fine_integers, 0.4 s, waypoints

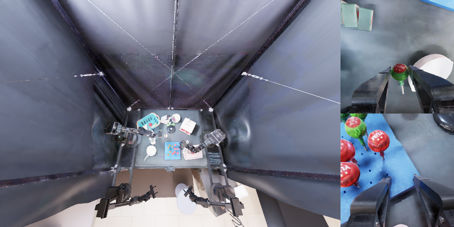R -68 -98 30, 37 72 -59, 90 -44 4, 31. L -31 194 101, -11 -18 -98, -95 -28 16, 26. Camera -252 44 1246, 44 -3 -90, 0 -100 3
-6840,-9754,2961,-20671,-13240,-10837,3142,-3105,19434,10149,23592,-17411,285,2561

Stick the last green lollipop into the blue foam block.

-7141,-9650,2772,-20660,-13255,-10665,3081,-5174,16480,10971,20760,-15907,2152,800
